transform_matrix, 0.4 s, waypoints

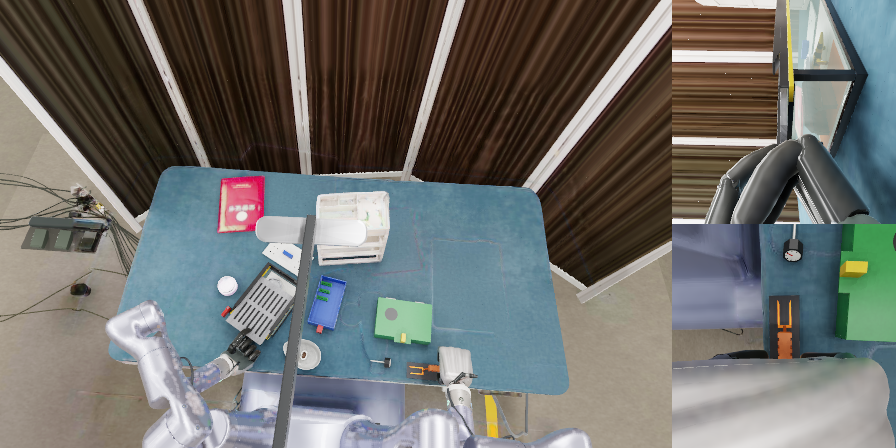R 201 -324 106, 1 30 -95, 100 -2 0, 30, tips -14 97 114, -32 118 142, -31 74 86, -43 74 67, -58 71 57. L 278 226 55, 100 -3 -1, -1 -1 -100, 3, tips 15 99 106, 42 102 135, 34 77 77, 47 83 63, 62 81 51. Camera 10 -39 1320, 45 3 -89, 8 -100 1
right matrix: 0.023 1.000 0.005 0.201 0.953 -0.024 0.301 -0.324 0.301 -0.002 -0.954 0.106; gripper: 0.030; thumb: -0.014 0.097 0.114; index: -0.032 0.118 0.142; middle: -0.031 0.074 0.086; ring: -0.043 0.074 0.067; little: -0.058 0.071 0.057
left matrix: -0.027 -0.006 1.000 0.278 -1.000 -0.007 -0.027 0.226 0.008 -1.000 -0.006 0.055; gripper: 0.003; thumb: 0.015 0.099 0.106; index: 0.042 0.102 0.135; middle: 0.034 0.077 0.077; ring: 0.047 0.083 0.063; little: 0.062 0.081 0.051

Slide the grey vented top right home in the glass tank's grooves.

right matrix: 0.023 1.000 0.005 0.202 0.954 -0.023 0.300 -0.323 0.300 -0.002 -0.954 0.106; gripper: 0.034; thumb: -0.013 0.097 0.113; index: -0.032 0.117 0.142
left matrix: -0.031 -0.002 1.000 0.285 -1.000 -0.007 -0.031 0.222 0.007 -1.000 -0.002 0.056; gripper: 0.000; index: 0.042 0.101 0.135
